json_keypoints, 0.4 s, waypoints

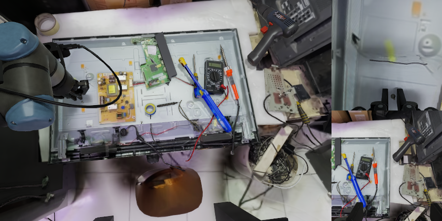R 378 -360 469, 50 0 -87, 1 -100 0, 87. L 538 271 73, -1 0 -100, 13 -99 0, 15. Camera 316 25 708, 23 -7 -97, -10 -99 5
{"right": {"points": [318.6, -361.0, 572.7, 377.7, -307.0, 468.5, 378.5, -414.0, 468.5]}, "left": {"points": [538.7, 271.4, 193.4, 540.0, 253.9, 73.4, 535.6, 288.4, 73.4]}}

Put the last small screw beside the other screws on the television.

{"left": {"points": [529.5, 254.2, 244.5, 531.4, 236.4, 124.6, 526.9, 270.9, 124.5]}}
